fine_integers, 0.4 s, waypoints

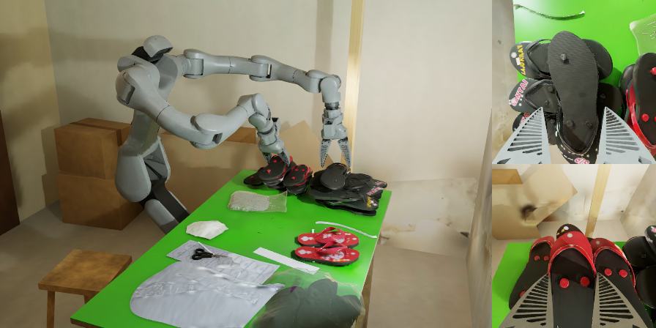R 406 284 128, 6 61 -79, 100 -7 2, 77. L 656 272 151, 13 0 -99, -99 3 -13, 103. Camera 965 -1667 859, -32 88 -34, 94 34 0
40619,28381,12845,-19083,-17955,-6791,7705,65632,27236,15132,-21189,21888,-1324,10340

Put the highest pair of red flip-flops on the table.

40926,22910,16482,-19040,-17973,-6768,3656,65621,27263,15123,-21181,21876,-1337,10408
